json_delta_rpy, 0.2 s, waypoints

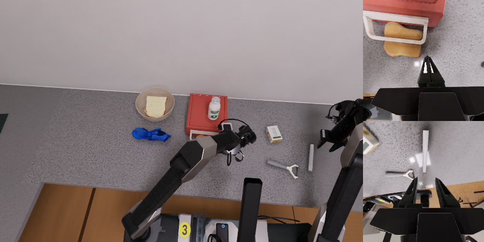R 353 -420 131, -14 3 -99, -26 -97 0, 42. L 345 0 75, 40 3 -92, 8 -100 0, 0. Camera -102 147 1002, 53 5 -85, 8 -100 -1

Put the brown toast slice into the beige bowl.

{"right": {"position": {"x": 0.2, "y": 0.0, "z": 0.0}}, "left": {"position": {"x": -3.0, "y": -2.2, "z": -5.3}, "rotation": {"roll": 0.4, "pitch": 0.0, "yaw": -0.5}}}
